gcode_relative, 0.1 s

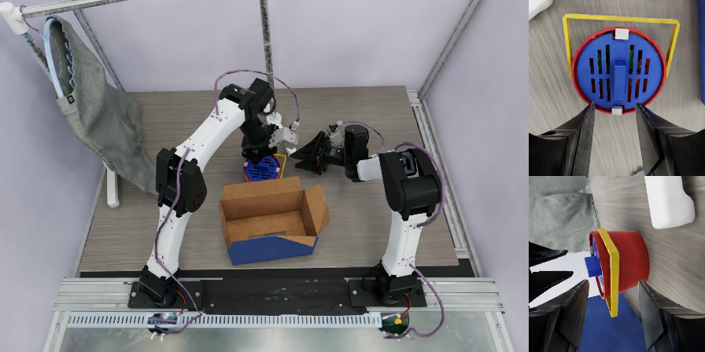R 397 -78 77, 40 87 -31, -6 -31 -95, 52. L 376 44 133, -6 -36 -93, -99 16 0, 40. Camera -175 17 950, 51 1 -86, -1 -100 -2

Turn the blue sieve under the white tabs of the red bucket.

T1 G91 G1 X4.0 Y5.7 Z0.5 A0.1 B-0.1 C-0.8 S52.1
T2 G91 G1 X0.1 Y-0.1 Z-9.7 A0.0 B-0.1 C-0.5 S40.4
